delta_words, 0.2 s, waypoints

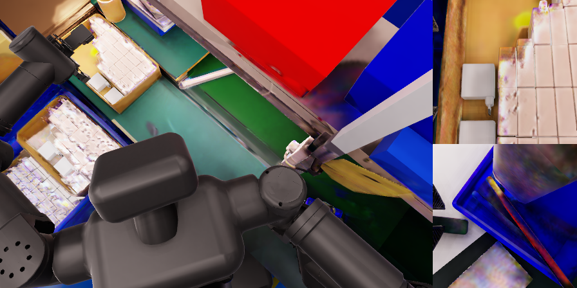R 294 1030 -64, 15 99 3, 17 0 -99, 17. L -499 861 499, -15 94 30, 69 32 -65, 72. Camera 1056, 0 97 25, 100 0 0

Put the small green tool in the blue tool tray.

R right 1 down 1 tipaway 0 open 9 L tipaway 0 open 1
